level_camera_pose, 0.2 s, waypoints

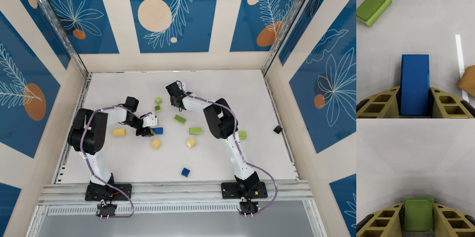R 8 926 690, 1 76 65, 100 1 -2, 31. L -131 916 480, 65 76 2, 2 1 -100, 31. Camera 939, 0 86 52, 100 0 0
R502731423501576565600501498031 L467729370565576502502501400031

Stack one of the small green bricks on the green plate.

R502727422500577564600501499026 L467731370565576501502500400029
